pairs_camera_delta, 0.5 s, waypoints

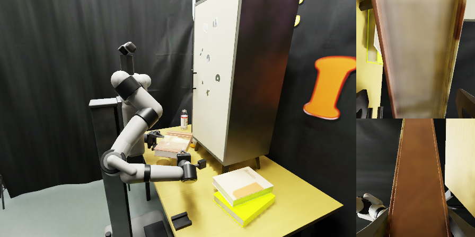R 22 194 920, -8 -33 94, -1 94 33, 41. L -97 147 1072, 92 14 -37, 1 -94 -34, 71. Camera 672, 0 -94 -34

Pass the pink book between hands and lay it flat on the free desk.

R: position x=+0 y=+0 z=+0 rotation rx=+0.1 ry=-0.1 rz=+0.0 grip=-41 | L: position x=+30 y=+0 z=-9 rotation rx=+0.0 ry=+0.2 rz=-0.7 grip=+1
